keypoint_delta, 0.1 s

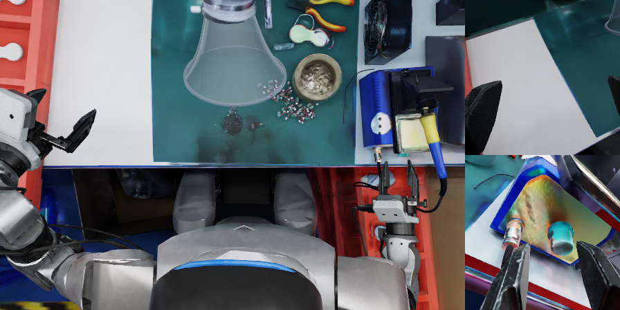R 303 685 -22, 4 19 98, 80 -59 8, 35. L -270 531 76, 34 61 71, 92 -4 -40, 82. Camera 734, -3 100 0, 100 3 0

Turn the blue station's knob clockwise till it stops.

R505503498511498500498496499 L500500500
